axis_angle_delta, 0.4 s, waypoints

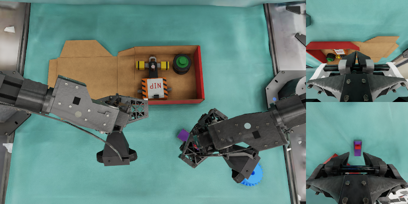R -117 -126 77, -1 0 -100, -80 60 0, 51. L -25 86 105, 29 1 -96, -4 100 0, 0. Camera -140 10 680, 21 -2 -98, -1 -100 2

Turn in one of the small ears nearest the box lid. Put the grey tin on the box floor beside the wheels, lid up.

right position: 0.0 0.5 0.2; rotation: 0.95 -0.01 -0.30 0.7; gripper: 5.2
left position: 0.0 0.3 -0.4; rotation: -0.09 -0.97 -0.21 0.5
